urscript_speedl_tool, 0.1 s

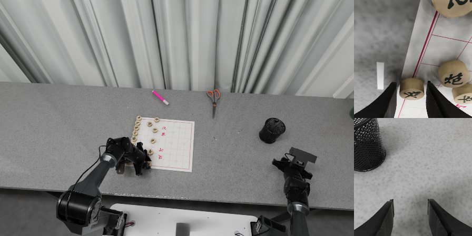R 480 826 343, 33 65 69, 90 -1 -43, 36. L -130 883 355, 38 93 3, -7 -1 100, 29. Camera 905, 0 82 57, 100 0 0

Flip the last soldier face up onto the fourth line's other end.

speedl(in_tool([0.000, 0.000, 0.000, 0.00, 0.00, 0.00]), a=5) # right
rq_move(164) # right
speedl(in_tool([0.000, 0.000, 0.000, 0.00, 0.00, 0.00]), a=5) # left
rq_move(162) # left
